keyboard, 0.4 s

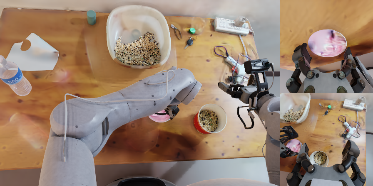R 430 656 311, -18 62 76, 98 3 21, 115. L 197 806 245, -1 100 1, 82 2 -57, 109. Camera 855, 13 93 35, 99 -14 0

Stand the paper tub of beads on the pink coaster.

R> d22 f56 s66 k12 q12 j4 x63 L> a2 r13 s1 z12
